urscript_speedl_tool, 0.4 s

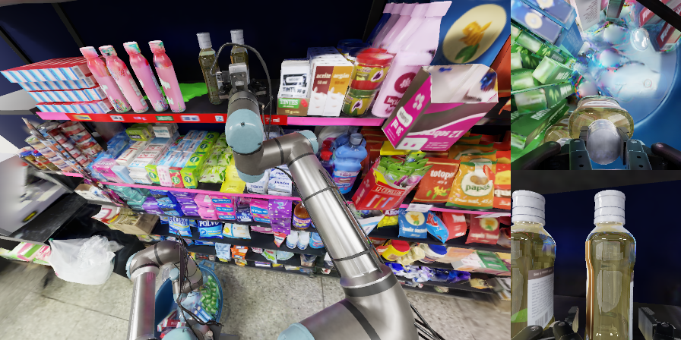R -57 180 588, -7 0 100, 100 0 7, 67. L -633 1535 299, 0 100 -1, -100 0 5, 34. Camera 1773, -6 70 71, 100 8 0

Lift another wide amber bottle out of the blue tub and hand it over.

speedl(in_tool([0.002, 0.000, -0.019, 0.00, 0.00, 0.00]), a=5) # right
rq_move(59) # right
speedl(in_tool([0.000, 0.000, -0.047, 0.00, 0.00, 0.00]), a=5) # left
rq_move(255) # left
